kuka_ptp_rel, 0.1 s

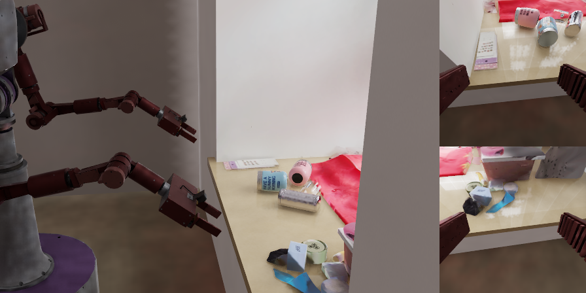R joints 118 -76 -86 -76 16 51 -6, 710 -427 229, 81 -4 -58, -4 -100 0, 92. L joints 74 89 -79 -84 10 45 -15, 644 412 190, 82 1 -58, 0 -100 -1, 92. Base. Camera 670 -1681 902, 4 94 -34, 100 -4 0

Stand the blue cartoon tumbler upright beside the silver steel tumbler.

SET_base({forward 4.8, left 1.8, turn_left -0.28})
